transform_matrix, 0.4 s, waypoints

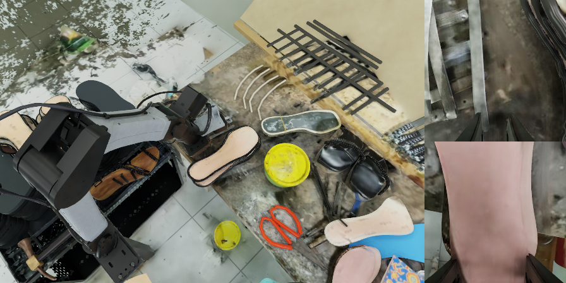R 239 -276 25, 26 -1 -96, 16 -99 5, 48. L 379 257 24, 38 -15 -91, -30 -95 2, 21. Camera 152 -4 766, 30 30 -91, 70 -72 -1
right matrix: 0.951 0.163 0.262 0.239 0.172 -0.985 -0.010 -0.276 0.257 0.055 -0.965 0.025; gripper: 0.048
left matrix: 0.872 -0.304 0.384 0.379 -0.268 -0.952 -0.146 0.257 0.410 0.024 -0.912 0.024; gripper: 0.021

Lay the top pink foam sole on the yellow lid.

right matrix: 0.952 0.159 0.262 0.240 0.167 -0.986 -0.010 -0.276 0.256 0.053 -0.965 0.025; gripper: 0.036
left matrix: 0.860 -0.287 0.422 0.391 -0.256 -0.958 -0.130 0.261 0.442 0.004 -0.897 0.032
